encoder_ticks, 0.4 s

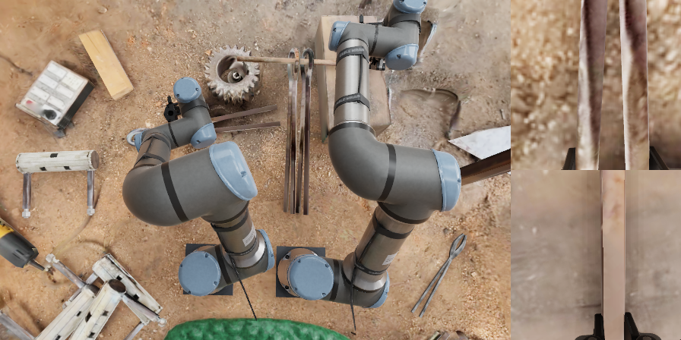R joints -97 -124 -75 -71 90 -96, 683 -370 159, -1 0 -100, 100 -3 -1, 18. L joints -69 -112 -123 -36 90 -80, 496 204 10, -1 0 -100, 98 20 -1, 55. Camera 77 -3 1245, 21 1 -98, 3 -100 0
941,639,1193,1236,3071,955,18,1266,779,652,1635,3073,1137,55

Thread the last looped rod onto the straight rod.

941,639,1193,1236,3071,955,0,1267,800,658,1612,3071,1138,15
